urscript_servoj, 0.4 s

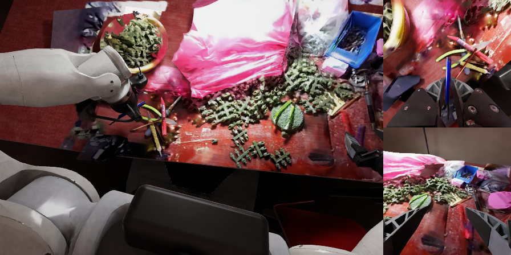R joints -109 -69 139 -115 -6 38 73, 352 -409 159, 76 29 -58, 38 -93 2, 80. L joints 142 22 -118 -128 -114 55 28, 278 253 103, 3 -1 -100, -60 -80 -1, 9. Camera 95 13 810, 24 6 -97, 25 -97 0
servoj([-1.8939, -1.2075, 2.4265, -2.0058, -0.1083, 0.6560, 1.2696]) # right
rq_move(0) # right
servoj([2.4834, 0.3887, -2.0555, -2.2301, -1.9915, 0.9548, 0.4858]) # left
rq_move(225) # left

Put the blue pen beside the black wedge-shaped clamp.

rq_move(2) # right
servoj([1.9076, 0.4731, -1.3521, -2.2450, -0.8672, 0.6426, -0.4903]) # left
rq_move(255) # left
